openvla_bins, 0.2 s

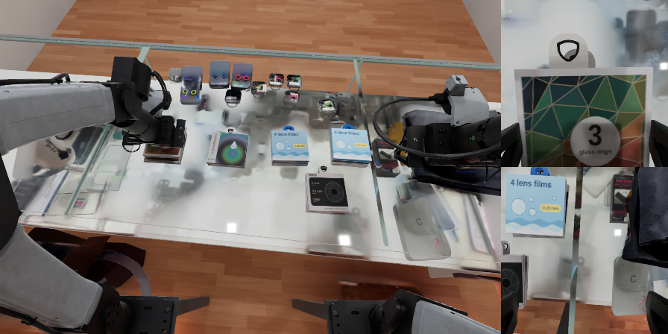R 329 -25 457, 0 11 99, 100 2 0, 98. L -223 -73 624, 3 13 99, 100 5 -3, 95. Camera 559, 0 -46 -89

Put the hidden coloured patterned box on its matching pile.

128 128 128 128 128 128 255 128 128 128 128 128 128 236
